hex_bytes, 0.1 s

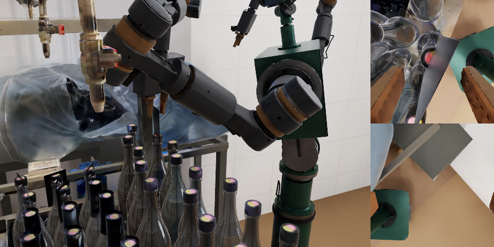R 238 158 1643, -36 93 10, 32 2 95, 72. L -79 264 908, -10 99 11, 70 -1 72, 36. Base. Head 34 40. Camera 606, 0 31 95, 100 0 0

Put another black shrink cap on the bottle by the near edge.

8008008008008008000057FD801829800800800930800800800800800
